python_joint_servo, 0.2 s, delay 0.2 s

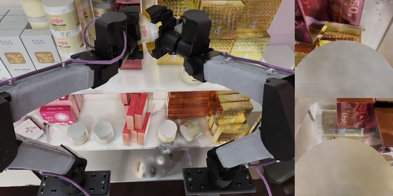R joints 21 71 47 23 -20 87, 360 -16 218, 75 66 -2, 1 -5 -100, 90. L joints -36 68 50 11 -17 -99, 354 19 217, 94 -33 -12, 15 8 99, 92. Camera -245 8 567, 67 -2 -75, -4 -100 0
right.servo_j([0.372, 1.234, 0.812, 0.397, -0.342, 1.520])
right.gripper.move(0.090)
left.servo_j([-0.634, 1.193, 0.872, 0.195, -0.294, -1.731])
left.gripper.move(0.092)

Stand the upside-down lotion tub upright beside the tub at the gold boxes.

right.servo_j([0.369, 1.210, 0.830, 0.445, -0.352, 1.512])
right.gripper.move(0.074)
left.servo_j([-0.682, 1.111, 0.767, 0.132, -0.289, -1.727])
left.gripper.move(0.093)
